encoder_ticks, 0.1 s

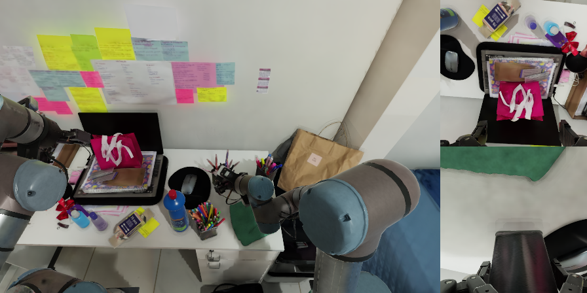R joints 114 -69 134 -197 -86 -4, 463 -16 81, 58 34 -74, -50 87 0, 77. L joints 73 -126 111 -103 -81 -16, 377 453 434, 50 1 -87, -4 100 -1, 88. Camera -97 45 947, 66 -4 -75, -4 -100 2
3342,1268,3568,-190,1074,2000,77,2878,613,3310,875,1126,1862,88

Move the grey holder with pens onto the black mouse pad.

3301,1268,3589,-158,1204,1825,37,2878,613,3310,875,1126,1862,88
